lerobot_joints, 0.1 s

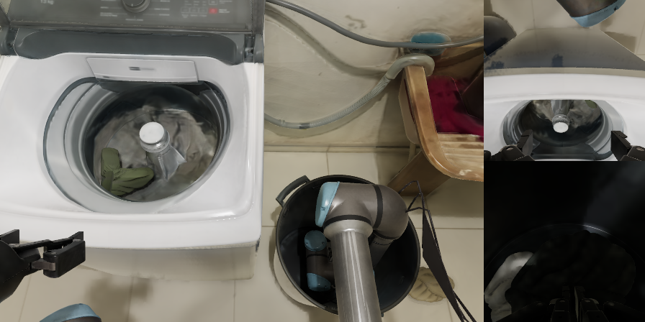R joints 87 13 95 -190 -106 -61, 346 -261 87, -16 -28 -95, -86 50 0, 9. L joints 46 -149 113 -76 -71 -40, 255 358 1079, 48 0 -88, 2 100 1, 88. Camera 158 79 1575, 41 0 -91, 2 -100 0
{"right_j1.pos": 87.0, "right_j2.pos": 13.4, "right_j3.pos": 95.5, "right_j4.pos": -190.1, "right_j5.pos": -106.5, "right_j6.pos": -61.3, "right_grip.pos": 11, "left_j1.pos": 45.7, "left_j2.pos": -148.5, "left_j3.pos": 112.7, "left_j4.pos": -75.7, "left_j5.pos": -70.8, "left_j6.pos": -39.7, "left_grip.pos": 100}

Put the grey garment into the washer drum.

{"right_j1.pos": 87.2, "right_j2.pos": 7.1, "right_j3.pos": 102.9, "right_j4.pos": -191.2, "right_j5.pos": -106.5, "right_j6.pos": -61.1, "right_grip.pos": 0, "left_j1.pos": 45.7, "left_j2.pos": -148.5, "left_j3.pos": 112.7, "left_j4.pos": -75.7, "left_j5.pos": -70.8, "left_j6.pos": -39.7, "left_grip.pos": 100}
